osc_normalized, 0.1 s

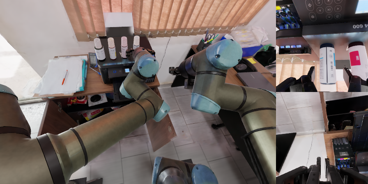R 467 -291 565, 57 -6 -82, 11 99 0, 10. L 657 -108 573, 90 -1 -43, 1 100 0, 58. Camera 89 -4 988, 54 -14 -83, -14 -99 7

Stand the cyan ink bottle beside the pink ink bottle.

[0.000, 0.000, 0.000, 0.000, 0.000, 0.000, 0.78, -0.132, 0.004, 0.040, 0.000, 0.000, 0.000, -0.33]
